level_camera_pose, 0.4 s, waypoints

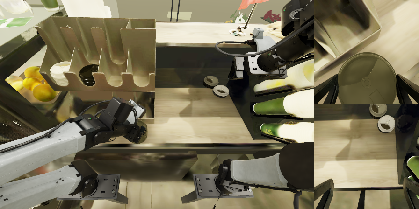R 308 266 358, 0 88 47, 100 0 0, 98. L -79 492 288, 34 79 51, 82 1 -57, 81. Camera 568, 2 76 65, 100 -2 0
R577566340500588547600500500098 L480623322534579551582501443081

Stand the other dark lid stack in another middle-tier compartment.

L480595325534577554585499447075
